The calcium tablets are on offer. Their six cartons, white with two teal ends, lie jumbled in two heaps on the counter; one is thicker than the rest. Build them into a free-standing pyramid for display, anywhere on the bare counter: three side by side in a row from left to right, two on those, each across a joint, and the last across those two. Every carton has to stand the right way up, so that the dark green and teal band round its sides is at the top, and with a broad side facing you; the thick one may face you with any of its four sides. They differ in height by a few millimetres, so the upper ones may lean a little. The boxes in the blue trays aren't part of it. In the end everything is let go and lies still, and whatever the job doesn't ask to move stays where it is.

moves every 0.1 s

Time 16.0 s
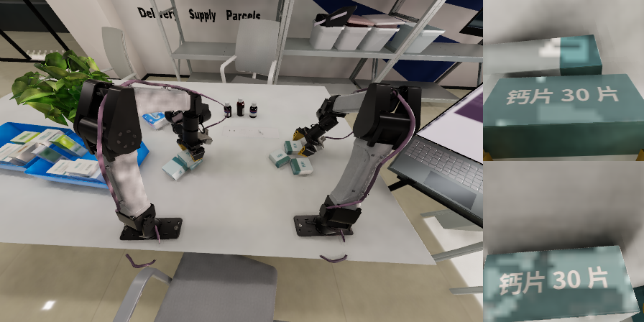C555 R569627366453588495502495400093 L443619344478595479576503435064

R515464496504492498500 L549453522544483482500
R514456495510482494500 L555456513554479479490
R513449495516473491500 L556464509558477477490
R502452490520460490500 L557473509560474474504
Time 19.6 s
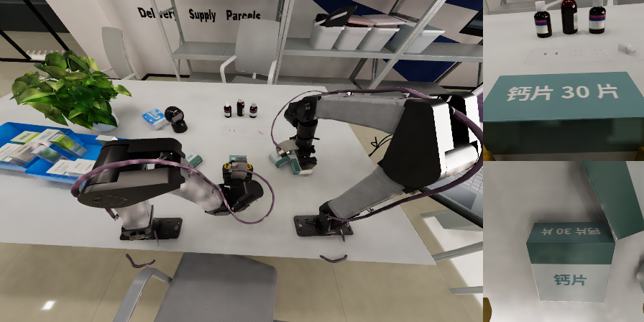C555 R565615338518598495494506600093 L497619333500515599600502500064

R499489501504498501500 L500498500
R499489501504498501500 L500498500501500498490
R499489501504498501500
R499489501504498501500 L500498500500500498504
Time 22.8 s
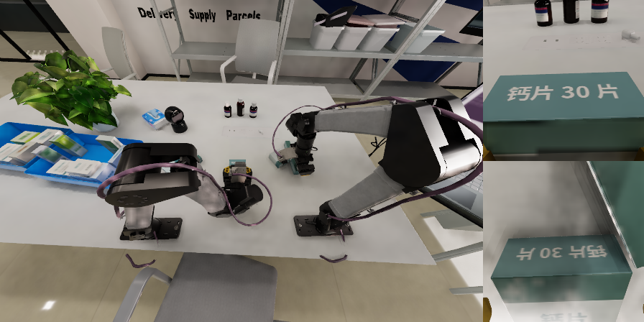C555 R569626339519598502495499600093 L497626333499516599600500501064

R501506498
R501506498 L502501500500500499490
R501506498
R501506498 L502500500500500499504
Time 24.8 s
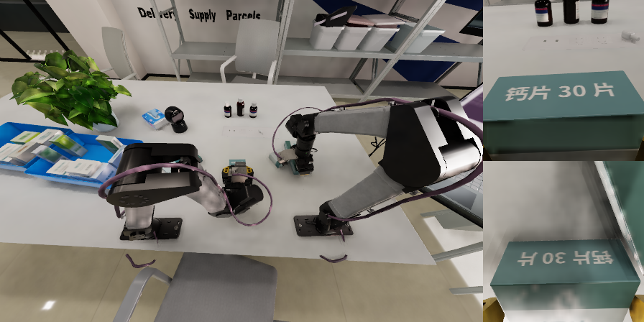C555 R569627338520598502493500600070 L497626333499515599600499501083

R500501500500500500480 L501500500500501499521
R500500500500500500494
R500500500500500500494
R500500500500500500494
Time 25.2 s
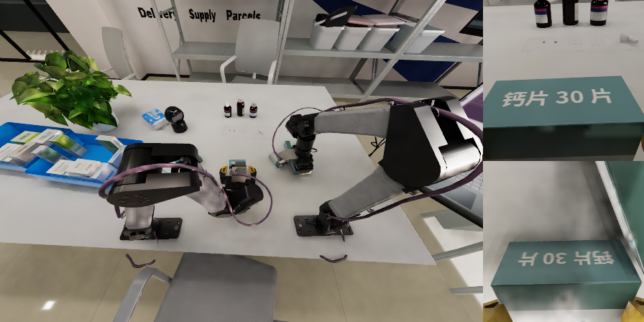C555 R569627338520598502493500600064 L497626333499515599600498501094

R500500500500500500504 L499502500
L499502500
L497502497500499501500
L495501495501498501500
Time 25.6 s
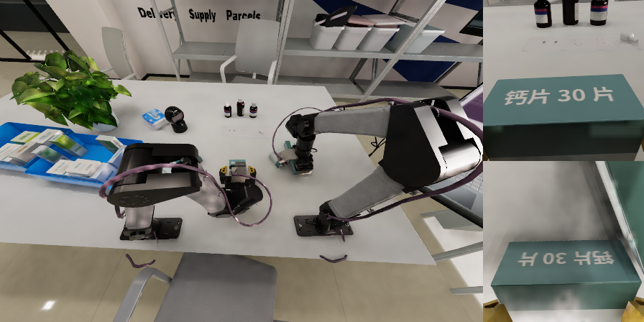C555 R569627338520598502493500600064 L497626332500515599600499501094

R499485500502505505500 L495500491502497502500
R499470500503511510500 L494499489503497501500
R490455500513522520500 L492501486503497503500
R481443502524533528500 L490503485503498504500
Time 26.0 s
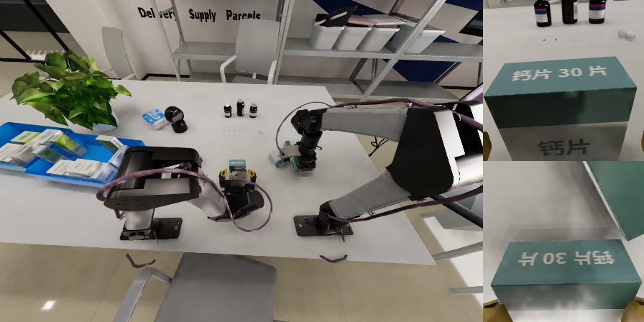C555 R569620338512599507504492600064 L497627328500514599600501500094

R465444502533538535500 L490497485500499505500
R454452501536540539500 L490489486498499505500
R453465500536542541500 L487481487489502507500
R454468504539544542500 L488473487482504507500
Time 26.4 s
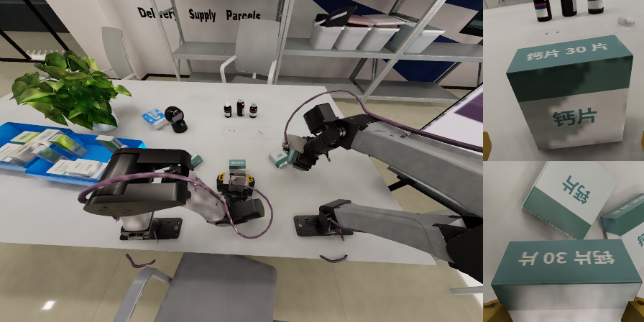C555 R558609333490590542544466583064 L495626323501519598600508497094

R456469507539544544500 L473472490472507512500
R458466510540544545500 L459477493465508518500
R459464513539543548500 L447479494458512521500
R462461514539544551500 L438480496453514524500
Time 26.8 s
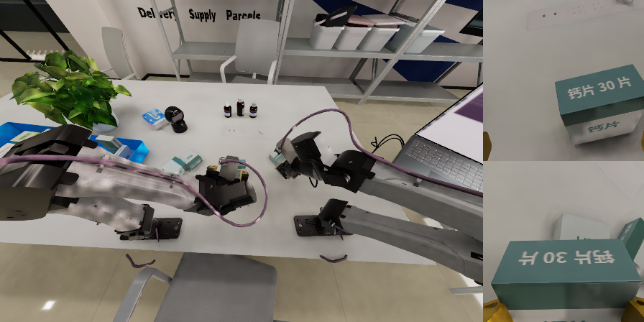C555 R543609329482567572576463554064 L486613323507548588598511486094

R461467509537542551500 L433481498450516523500
R459472503536539551500 L434479498449518520500
R462484500531534545500 L437480496449519518500
R467490500528531541500 L438483491449521517500
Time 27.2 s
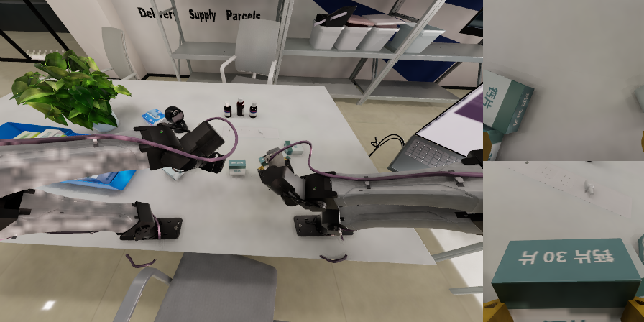C555 R528613326487540591593474525064 L465603330502581558595516474094

R473493502524525535500 L437489489447522517500
R476494503520520531500 L436490490446521516500
R480493503515514525500 L437499498447518513500
R482492503511510521500 L439503505449515510500
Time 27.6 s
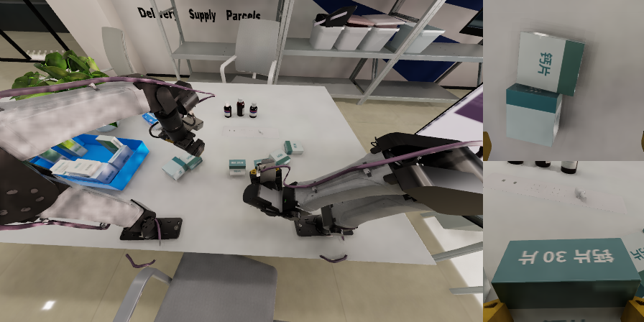C555 R523619326497526596598484508064 L444600338491599514589515457094

R486487503509507518500 L448516502456512507500
R490485503507505514500 L457524497463510505500
R492483503506504512500 L472522483472508502500
R493484503505503511500 L483514479481505501500
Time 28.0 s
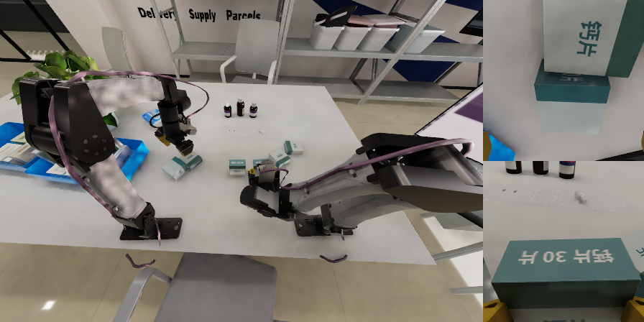C555 R521619327498523597599489505064 L431610342483597482585505447094

R493485502505503510500 L491502482489503500500
R493486502505503509500 L495497483492501500500
R494486502505503508500 L496495485494500499500
R494487502504503508500 L496494486494499500500
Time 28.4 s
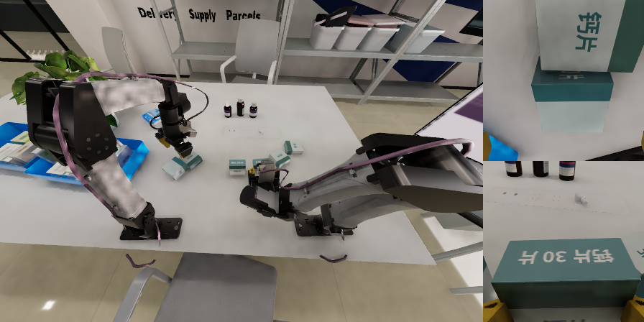C555 R521619327498522597599491504064 L430611341482596479583503444094

R494487502504503508500 L496494486494498500500
R494487502504503508500 L496494487495498500500
R494487502504503507500 L496494487495498500500
R494487502504503507500 L496494487495498500500
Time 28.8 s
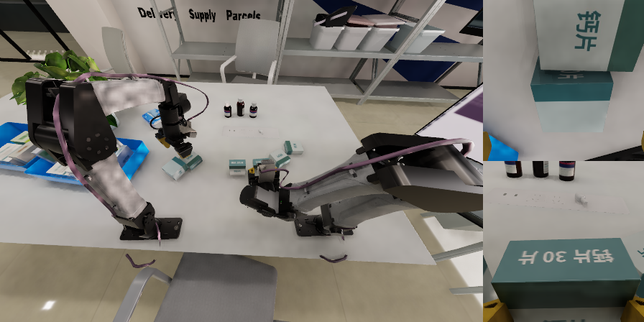C555 R521619327498522597600492504064 L430611341482596479583503444094

R494488502504503507500 L496494487495498500500
R495488502504502506500 L496494487495498500500
R495488502504502506500 L496494488495498500500
R495488502504502506500 L498495490496498500500
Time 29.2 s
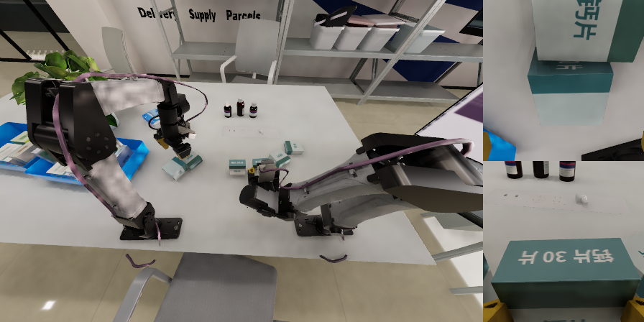C555 R521619327498522597600492504064 L429610339482595476583502445094

R495488502504503506500 L500496494
R496489502504503506500 L501496496
R496489502504502506500 L501497497
R495489502504502506500 L501497498
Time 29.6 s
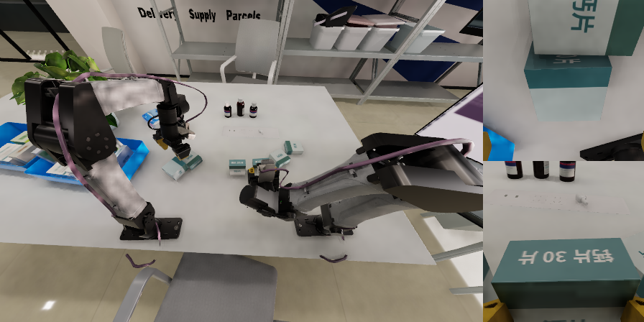C555 R520619327498522597600493504064 L428610338482595474584501445094

R496489501504502506500 L501497498
R496489501504503506500 L501497498
R497490501504503505500 L501497498
R497490501504503505500 L501497498
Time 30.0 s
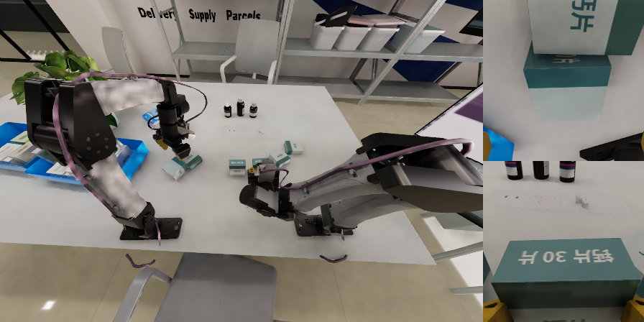C555 R521618327498522598600493504064 L429610338482595474584501445094

R496489501504502505500 L501497499
R496489501504502505500 L501497499
R496489501504502505500 L501497500
R496489501504502506500 L500498501
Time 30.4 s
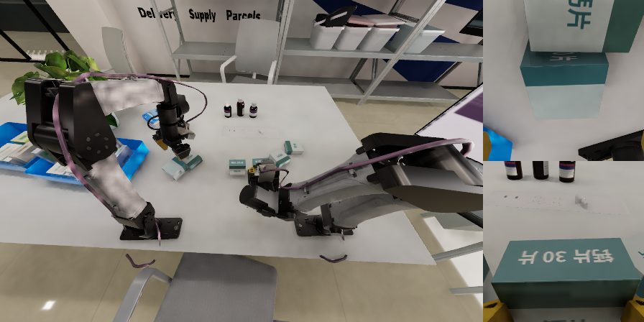C555 R521618327498522598600493504064 L429610337482595473584500445094

R496489501504502506500 L500498501
R496489501504502506500 L500498501
R496490501503502506500 L500498501
R496490501503502505500 L500498501
R496490501503502505500 L500498501
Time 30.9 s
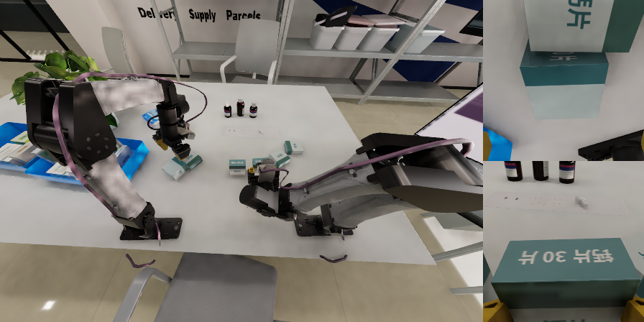C555 R521618327498521598600493504064 L429610337482595473584500445094

R496490501503502505500 L500498501
R492489503505503508500 L500502503504499499500
R487488504506504511500 L500506505506499498500
R487495503505503510500 L498514503506499498500
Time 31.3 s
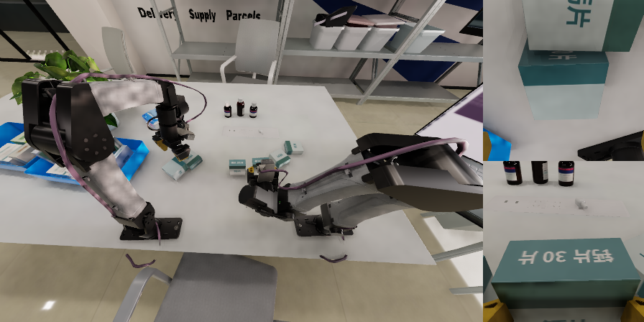C555 R520618328499519598600495502064 L428611336483595474584500446094

R488501503504502508500 L497521504506500499500
R490504502503502507500 L496526502505500499500
R491504501503501506500 L496528501504500500500
R492502500502501505500 L496524501504501500500
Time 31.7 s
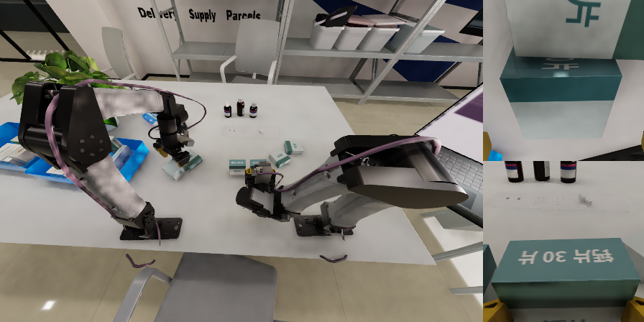C555 R518622328499519598600496502064 L427618333483595472585500447094

R492501500502501505500 L497520502504501500500
R494500500502501504500 L498517504503501500500
R494499501502501504500 L498516504502501500500
R495499500501501504500 L499511505
